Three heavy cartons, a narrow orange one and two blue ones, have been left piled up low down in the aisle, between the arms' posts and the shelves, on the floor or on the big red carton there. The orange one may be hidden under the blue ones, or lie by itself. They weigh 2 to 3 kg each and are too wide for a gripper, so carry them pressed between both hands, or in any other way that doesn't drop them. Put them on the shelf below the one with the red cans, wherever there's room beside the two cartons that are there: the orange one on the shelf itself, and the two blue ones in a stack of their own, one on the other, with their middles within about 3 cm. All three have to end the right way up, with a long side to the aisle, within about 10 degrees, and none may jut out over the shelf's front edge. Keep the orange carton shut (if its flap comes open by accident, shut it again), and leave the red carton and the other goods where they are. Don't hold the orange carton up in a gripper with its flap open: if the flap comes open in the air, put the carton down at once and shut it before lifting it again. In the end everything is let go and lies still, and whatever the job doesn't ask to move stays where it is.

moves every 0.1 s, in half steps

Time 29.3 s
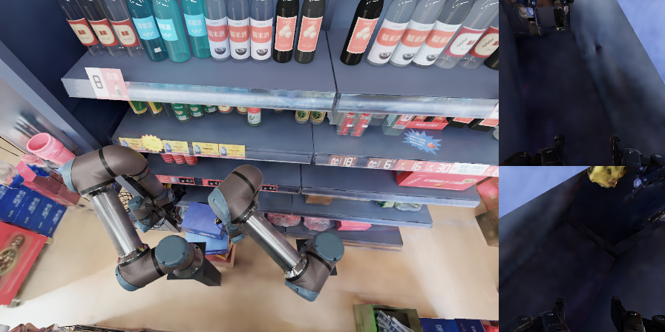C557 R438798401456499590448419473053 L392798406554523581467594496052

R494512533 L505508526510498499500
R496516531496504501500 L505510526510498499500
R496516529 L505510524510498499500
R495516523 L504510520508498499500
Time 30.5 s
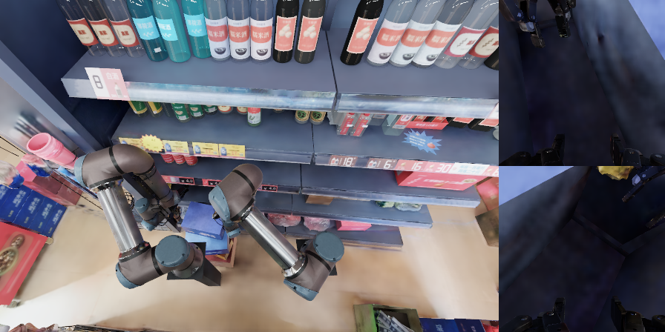C557 R436802409459501591448418477053 L393802413553515583468595503052

R497518508 L505514511504502499500
R495518507 L505514511
R495518507 L505512511
R497518506498502500500 L505512509
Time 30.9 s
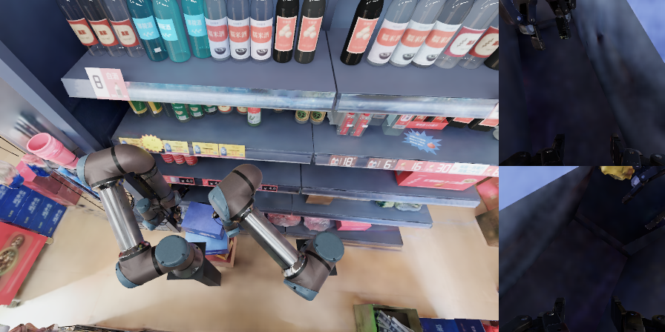C557 R435803411460502591447418478053 L394804414554514583468595504052

R497516504 L505510509
R496514502 L505508507
R496514501 L505508505
R496514499498502498500 L505508505
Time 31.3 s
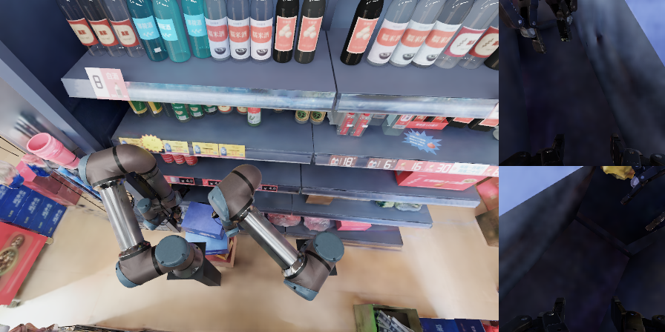C557 R434804411460502592447418479053 L394805414554514583469595504052

R496514499 L506508503
R496514499 L506508503
R496514499 L506508503
R496514499 L506508501
